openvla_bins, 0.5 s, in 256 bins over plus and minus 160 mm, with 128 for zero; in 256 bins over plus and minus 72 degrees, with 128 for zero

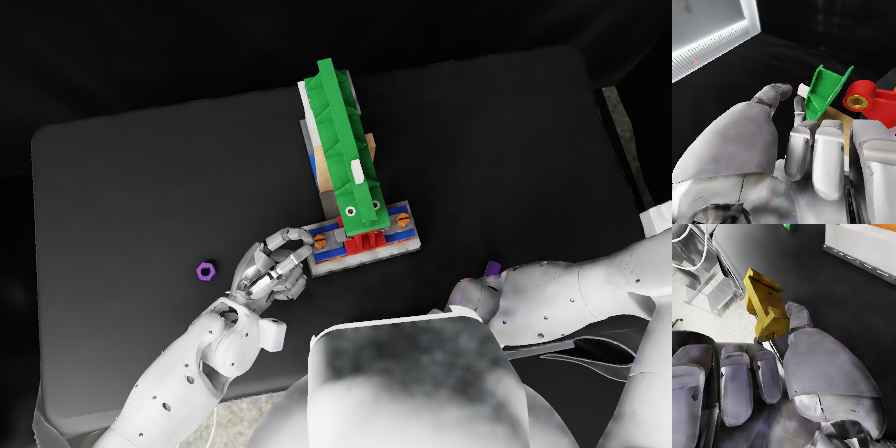R 82 238 1012, -95 3 32, -6 -99 -9, 64, tips -52 -60 199, -50 -140 199, -23 -78 94, -2 -80 88, 17 -86 79. L -42 30 867, 83 -37 -40, 15 -56 82, 10, tips -47 86 187, -47 106 188, -27 82 91, -7 83 86, 12 89 76. Camera 1101, 0 -23 -97

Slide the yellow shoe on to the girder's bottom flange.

130 123 124 132 128 127 153 128 128 128 128 128 128 128 128 128 128 128 128 128 128 128 128 128 128 128 128 128 31 128 128 128 128 128 128 128 128 128 128 128 128 128 128 128
